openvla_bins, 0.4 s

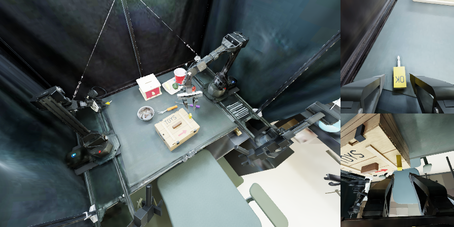R 131 -23 815, 12 92 37, 99 -15 8, 31. L -512 -79 1011, 53 -13 84, 71 61 -35, 40. Camera 837, 0 -52 -85

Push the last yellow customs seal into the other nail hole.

135 109 128 129 136 143 132 128 128 128 129 128 129 162
